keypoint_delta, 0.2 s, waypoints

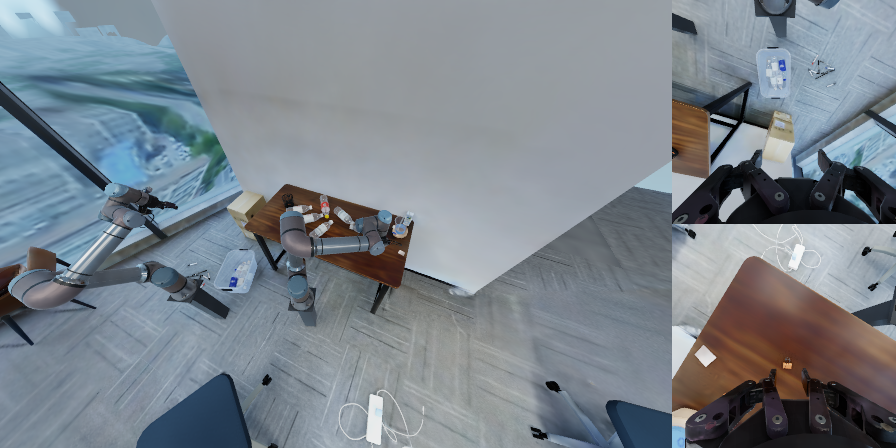R 260 1050 688, 0 100 0, -99 0 -12, 42. L -1076 863 875, 4 88 48, -100 1 6, 87. Camera 1125, 0 76 65, 100 0 0

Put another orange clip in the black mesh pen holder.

R500507500495500498504499500
